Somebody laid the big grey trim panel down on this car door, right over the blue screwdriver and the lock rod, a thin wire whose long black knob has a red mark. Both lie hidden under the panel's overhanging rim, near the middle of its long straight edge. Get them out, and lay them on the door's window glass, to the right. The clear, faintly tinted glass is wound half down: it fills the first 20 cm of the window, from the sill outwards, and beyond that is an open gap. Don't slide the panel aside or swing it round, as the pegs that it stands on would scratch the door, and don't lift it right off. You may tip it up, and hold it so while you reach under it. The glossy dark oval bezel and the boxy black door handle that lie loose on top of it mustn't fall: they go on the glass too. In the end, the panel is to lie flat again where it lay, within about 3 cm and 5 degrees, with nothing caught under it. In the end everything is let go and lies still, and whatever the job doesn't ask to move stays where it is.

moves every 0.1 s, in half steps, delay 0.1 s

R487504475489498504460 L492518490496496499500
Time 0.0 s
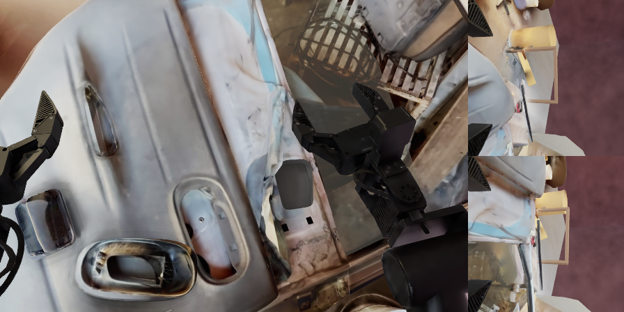C570 R535658342466526591594502534103e577651200 L423623320491524597600501509103e438655197

R473506452478496508460 L484536479491494496500
R466502443474496509460e512496492 L479548473489492496500
R468502443474498509460e515496499 L479546473489490496500e494496466
R470502443476496508460 L481548472489490496500e490496466
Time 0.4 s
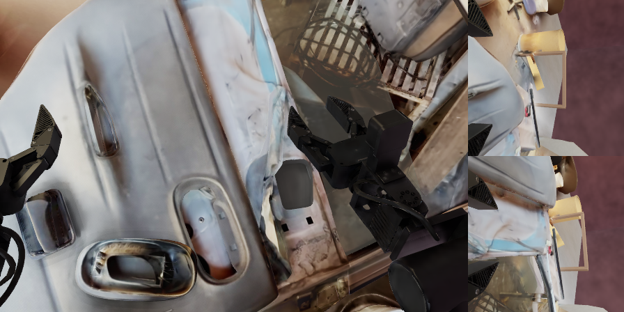C570 R529660332463538584593513535062e576651199 L420630316488530595599499513103e439655194

R470502443476496510470 L475548471488490498500
R470500445476498510483 L482550468486492497500
R469496447476498510494e471508515 L484548466487492495500
R469496447475496512500e488508522 L486544467487490495500e499496473
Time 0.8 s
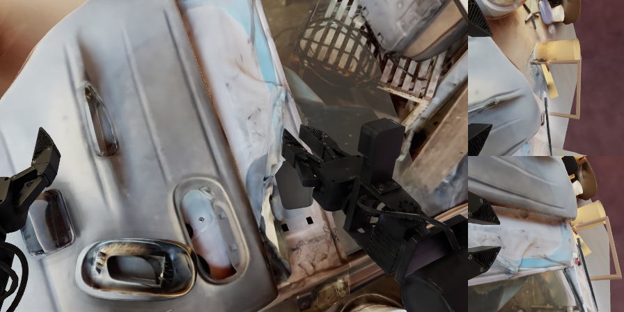C570 R521662317456553572590529534027e571652200 L416641310482539590598499520103e439655187

R479500451476498508500 L488546465487490495500e495494473
R479502453476500508500 L485546462486490497500
R479506453476498508500 L491548462484490497500
R477510451474498507500 L497542461487490495500
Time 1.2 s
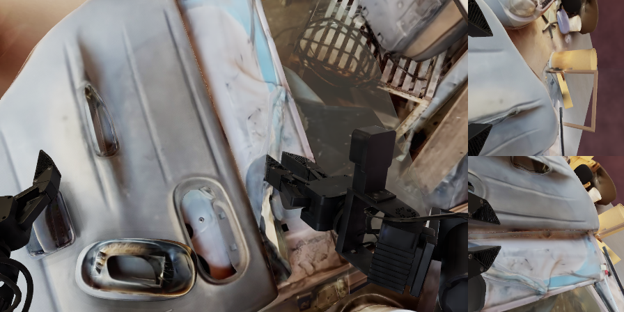C570 R514663305450562560586540530027e571653205 L414650302477549584596498527103e441654182

R475510450474498509500e517500509 L499538461489490496500e510494471
R469512449474496509500e540494502 L502538458489490496500e505492466
R469514441472496509500 L499540455486490497500
R465514438472494509500 L504538456487490495500
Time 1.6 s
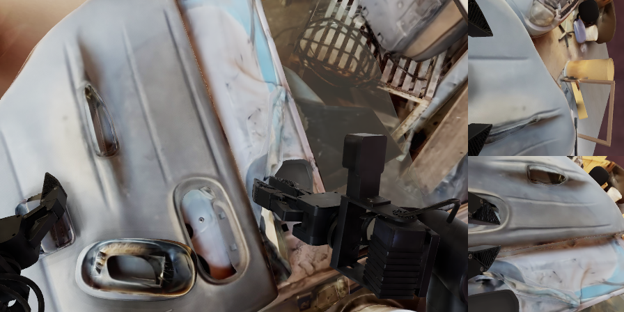C570 R509664294445569547583552522027e576653206 L414658294473557578594499534103e444653178

R465512438472494509500e554486496 L510534457489492496500e520492471
R467512439474496509500e562484496 L513532454489492496500e515490464
R468514435474494507500 L511532451489490496500
R464510434472494509500 L515528452489490496500
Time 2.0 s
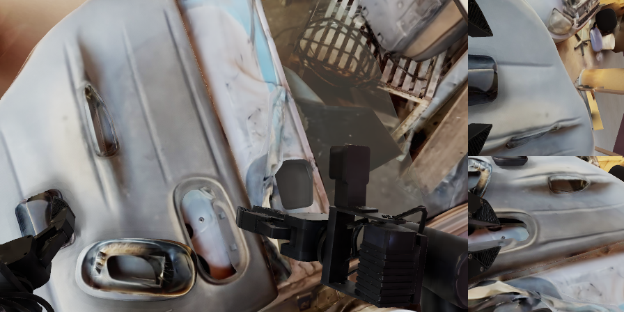C570 R502666282438572531578561514027e584651206 L416664285470563571592499540103e449652173

R465510438472496509500e535488501 L522528451487492495500
R468508443474496509500e546484503 L522524458489492496500e514488470
R476508446480494506500 L517520465493494497500e504486468
R480506457485496505500 L514520470492496498500
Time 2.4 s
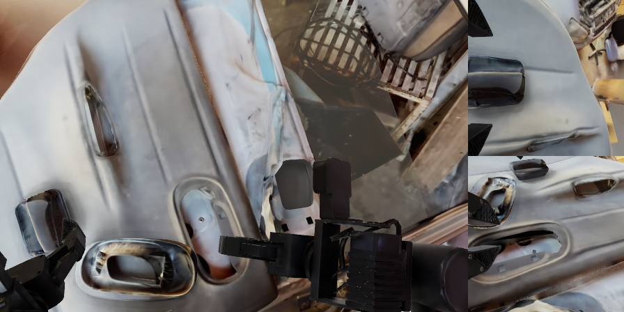C570 R495667271433573517574567504027e589649206 L420669277467569565589500545103e454650168

R488504475489498504500e531490510 L510510482
R489502482491498502500e539488518 L507502493
R492504480492498500500 Le466494485
R488500479491498504500 Le456492483
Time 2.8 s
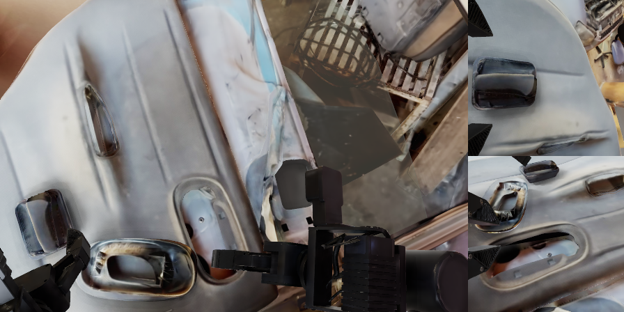C570 R493668267432572510573569500027e593647206 L422669275467570564589499547103e454649165

R491502482493498503500 L496508497
R493502484493498503500e517494507 L500504498
R491502484493500503500e520492510 Le467492490
R492504486494498501500 Le456490485
